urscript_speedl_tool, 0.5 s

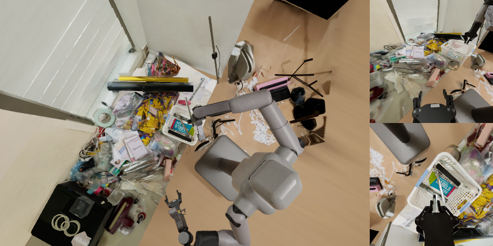R 50 1251 185, -11 99 -1, -96 -11 -25, 14. L -82 1253 -289, -33 59 74, 91 1 41, 70. Camera 1406, 0 99 14, 100 0 0

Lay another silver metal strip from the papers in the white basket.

speedl(in_tool([0.086, 0.047, 0.012, -0.02, 0.00, -0.41]), a=5) # right
rq_move(255) # right
speedl(in_tool([0.000, 0.000, 0.000, 0.00, 0.00, 0.00]), a=5) # left
rq_move(0) # left
